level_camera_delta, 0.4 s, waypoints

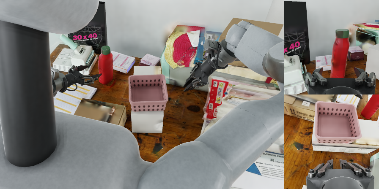R 167 779 777, -46 88 14, -1 -17 99, 19. L -217 855 963, 60 30 74, 77 1 -63, 84. Camera 969, 0 72 69, 100 0 0

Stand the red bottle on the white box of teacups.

R500500500500500500499 L547522555499500500487
